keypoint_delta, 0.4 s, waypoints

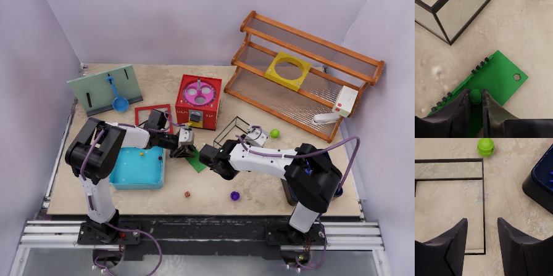R 171 856 417, 59 43 69, 76 1 -65, 37. L -36 933 449, 90 43 -7, -8 1 -100, 15. Camera 963, 2 88 48, 100 -2 0

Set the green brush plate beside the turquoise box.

R500500500497500503504499497 L501499498502497512500498482
